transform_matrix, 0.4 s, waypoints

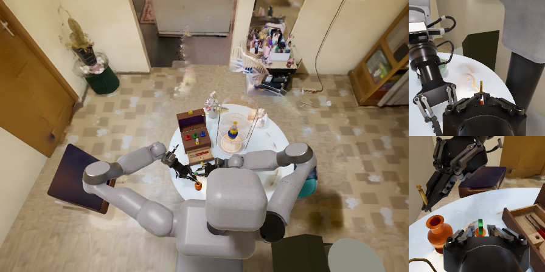R 342 111 38, -3 78 -62, 100 4 0, 25. L 263 94 117, -44 -77 -46, -87 49 1, 4. Camera -93 43 1331, 48 2 -88, 5 -100 0
right matrix: -0.028 0.999 -0.029 0.342 0.619 0.040 0.784 0.111 0.785 0.004 -0.620 0.038; gripper: 0.025
left matrix: -0.221 -0.873 -0.435 0.263 -0.408 0.488 -0.771 0.094 0.886 0.007 -0.464 0.117; gripper: 0.004

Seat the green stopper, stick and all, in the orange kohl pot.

right matrix: -0.022 0.999 -0.029 0.341 0.617 0.036 0.786 0.115 0.786 -0.001 -0.618 0.035; gripper: 0.026
left matrix: -0.221 -0.873 -0.434 0.263 -0.408 0.487 -0.772 0.094 0.886 0.007 -0.464 0.118; gripper: 0.000
